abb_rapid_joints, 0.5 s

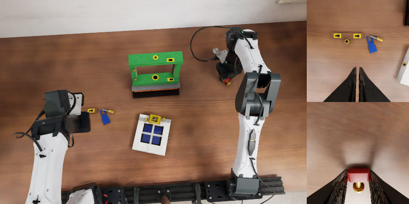R joints -7 148 128 -76 4 -24, 466 -314 15, -12 -5 -99, 31 -95 1, 36. L joints 8 71 51 -50 2 7, 265 281 141, 35 0 -94, 1 -100 0, 4. Camera 27 34 909, 36 -2 -93, -6 -100 -1
T_ROB_R: MoveAbsJ [-6.7,148.3,127.6,-75.9,3.6,-23.9], vmax, fine, tool0;
T_ROB_R: g_MoveTo 35.5;
T_ROB_L: MoveAbsJ [8.0,70.9,50.5,-49.7,2.2,7.2], vmax, fine, tool0;
T_ROB_L: g_MoveTo 3.8;

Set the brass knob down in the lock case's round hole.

T_ROB_R: MoveAbsJ [-11.5,133.8,105.8,-66.7,5.3,-38.1], vmax, fine, tool0;
T_ROB_R: g_MoveTo 24.6;
T_ROB_L: g_MoveTo 2.6;
